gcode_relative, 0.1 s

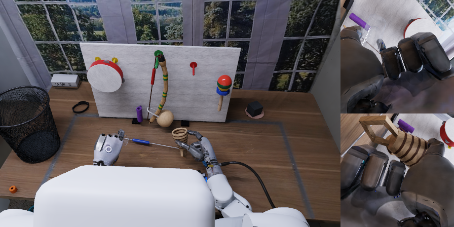R 528 -80 130, 40 91 -7, -87 40 29, 54, tips -51 -137 228, -49 -207 229, -17 -149 123, 4 -150 118, 19 -160 112. L 513 167 151, 84 16 -52, 53 -7 84, 30, tips -69 140 224, -70 183 225, -34 144 125, -13 145 122, 3 153 114. Camera -144 -37 954, 71 0 -71, 0 -100 0

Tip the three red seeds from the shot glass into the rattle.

T1 G91 G1 X0.0 Y0.0 Z0.0 A0.0 B0.0 C0.0 S11.2
T2 G91 G1 X-6.5 Y21.8 Z-6.7 A-5.8 B1.7 C2.0 S0.0
